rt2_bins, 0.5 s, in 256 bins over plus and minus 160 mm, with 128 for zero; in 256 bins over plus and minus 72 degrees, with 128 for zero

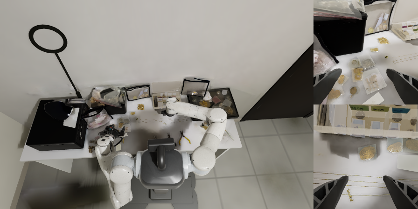R 459 -99 58, 23 3 -97, 8 -100 -1, 65. L 354 302 129, 78 -22 -58, -26 -97 1, 82. Camera -174 21 1326, 51 -2 -86, -6 -100 -2

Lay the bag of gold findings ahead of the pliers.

0 153 126 122 128 126 127 52 128 128 128 128 128 128 0
